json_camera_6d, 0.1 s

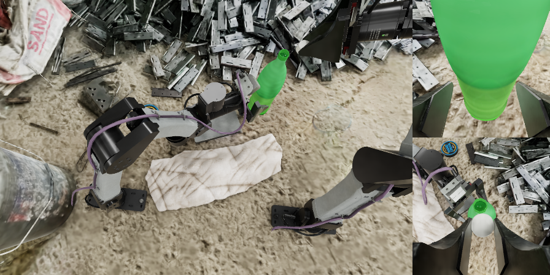R 218 -202 435, -83 -17 53, 36 -89 27, 29. L 175 -139 665, 91 -38 15, 41 87 -27, 87. Camera 718, -3 -28 -96
{"right": {"position": [0.218, -0.202, 0.435], "rotation": [-0.431, -0.417, -0.800, 0.359, -0.893, 0.272], "gripper": 0.029}, "left": {"position": [0.175, -0.139, 0.665], "rotation": [0.030, -0.307, -0.951, 0.410, 0.872, -0.269], "gripper": 0.087}}

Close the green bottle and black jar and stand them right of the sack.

{"right": {"position": [0.218, -0.202, 0.435], "rotation": [-0.431, -0.417, -0.800, 0.359, -0.893, 0.272], "gripper": 0.015}, "left": {"position": [0.186, -0.143, 0.666], "rotation": [0.037, -0.317, -0.948, 0.412, 0.869, -0.274], "gripper": 0.087}}
